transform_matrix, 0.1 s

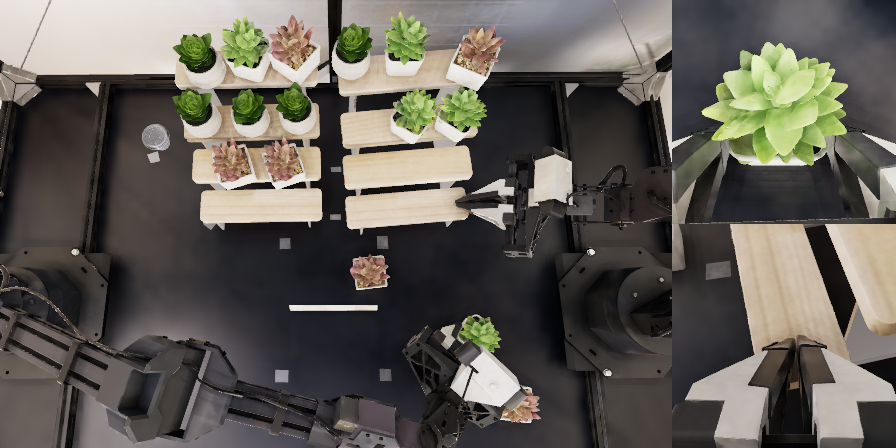R 168 -209 67, 11 86 -49, 99 -14 -1, 0. L -46 -218 28, 55 -53 -65, -69 -72 1, 49. Camera -4 -4 713, 21 0 -98, 0 -100 0
right matrix: 0.074 0.991 0.114 0.168 0.486 -0.136 0.863 -0.209 0.871 -0.008 -0.491 0.067; gripper: 0.000
left matrix: 0.471 -0.690 0.550 -0.046 -0.441 -0.724 -0.530 -0.218 0.764 0.007 -0.645 0.028; gripper: 0.049

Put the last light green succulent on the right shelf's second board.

right matrix: 0.075 0.992 0.106 0.166 0.503 -0.129 0.854 -0.211 0.861 -0.011 -0.509 0.061
left matrix: 0.466 -0.697 0.545 -0.046 -0.438 -0.717 -0.542 -0.218 0.768 0.013 -0.640 0.032; gripper: 0.029
